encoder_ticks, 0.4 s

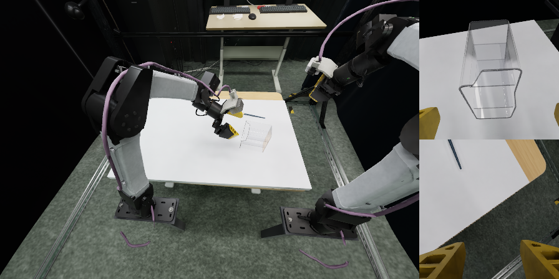R joints -10 98 92 -60 -18 -68, 404 -301 212, 44 23 -87, 82 -51 27, 45. L joints -27 110 73 -29 56 61, 304 -26 125, -17 -85 -51, -98 19 1, 94. Camera -87 34 563, 58 8 -81, 8 -100 -4
1934,3166,3097,1366,1848,1279,45,1744,3299,2876,1723,2688,2741,94

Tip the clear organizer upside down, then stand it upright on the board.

1934,3166,3097,1366,1848,1279,45,1686,3333,2859,1849,2649,2650,94
